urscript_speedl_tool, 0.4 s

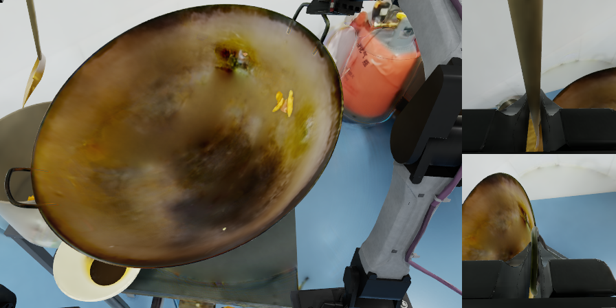R 182 319 662, -56 40 72, 83 33 46, 8. L -322 197 580, -23 8 97, 95 23 21, 12. Camera 1418, 3 77 64, 100 -4 0

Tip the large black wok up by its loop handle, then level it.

speedl(in_tool([-0.028, 0.019, 0.017, 0.06, -0.05, 0.07]), a=5) # right
rq_move(255) # right
speedl(in_tool([-0.001, 0.080, -0.011, -0.06, 0.02, 0.11]), a=5) # left
rq_move(255) # left
